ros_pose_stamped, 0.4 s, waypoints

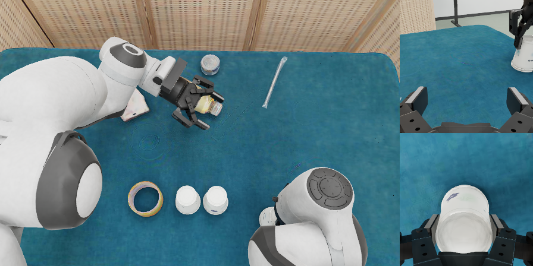R 334 -194 76, 0 0 -100, -98 19 0, 52. L 589 -7 130, -34 -88 -32, -93 36 0, 85. Camera 212 -7 860, 40 4 -92, 9 -100 -1
right_pose: {position: {x: 0.3342, y: -0.1939, z: 0.0764}, orientation: {x: 0.637, y: -0.771, z: 0.001, w: 0.000}}
right_gripper: {position: 0.0521}
left_pose: {position: {x: 0.5892, y: -0.0073, z: 0.1296}, orientation: {x: 0.460, y: -0.670, z: 0.330, w: 0.480}}
left_gripper: {position: 0.0849}

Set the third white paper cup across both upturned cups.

right_pose: {position: {x: 0.3344, y: -0.1937, z: 0.0930}, orientation: {x: 0.637, y: -0.771, z: 0.001, w: 0.000}}
right_gripper: {position: 0.0120}
left_pose: {position: {x: 0.5892, y: -0.0074, z: 0.1296}, orientation: {x: 0.462, y: -0.671, z: 0.327, w: 0.478}}
